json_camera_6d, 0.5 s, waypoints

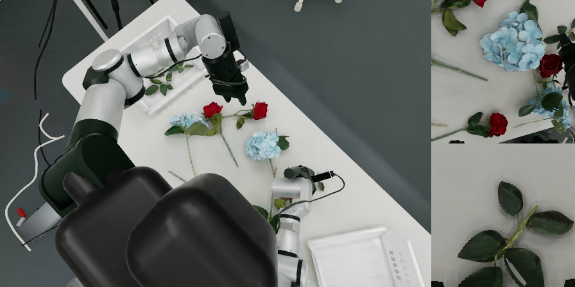R 383 150 997, 54 0 84, 30 94 -19, 82. L 64 -146 796, 35 56 75, 79 26 -56, 50. Camera 1056, 0 -18 -98
{"right": {"position": [0.383, 0.150, 0.997], "rotation": [0.790, -0.350, -0.503, 0.296, 0.937, -0.187], "gripper": 0.082}, "left": {"position": [0.064, -0.146, 0.796], "rotation": [0.508, -0.788, 0.348, 0.787, 0.260, -0.560], "gripper": 0.050}}

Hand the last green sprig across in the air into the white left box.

{"right": {"position": [0.404, 0.148, 1.031], "rotation": [0.794, -0.346, -0.499, 0.296, 0.938, -0.180], "gripper": 0.083}, "left": {"position": [0.064, -0.146, 0.796], "rotation": [0.508, -0.788, 0.348, 0.787, 0.260, -0.560], "gripper": 0.050}}
